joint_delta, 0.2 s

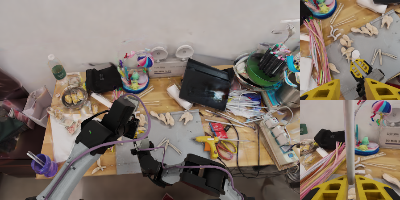R joints 66 125 56 68 53 0, 321 82 129, 98 22 -1, 22 -98 1, 7. L joints -38 85 100 -69 -9 -12, 295 105 321, 56 -25 -79, -41 -91 0, 29. Camera -49 50 1061, 50 -3 -87, -6 -100 0

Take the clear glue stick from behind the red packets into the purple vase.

R500500500500500500493 L506531517516505505501
